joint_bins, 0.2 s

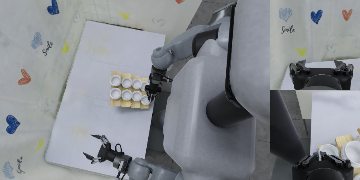R joints 79 -43 -159 136 -19 -27 -61, 134 -73 93, -1 56 -83, 100 2 0, 9. L joints 99 -73 -33 -129 -10 18 1, 408 209 214, 94 -15 -30, -16 -99 -2, 89. Camera 198 60 1029, 4 -19 -98, -98 -19 0

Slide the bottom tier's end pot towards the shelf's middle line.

125 127 135 127 130 132 126 0 128 128 128 128 128 128 128 255
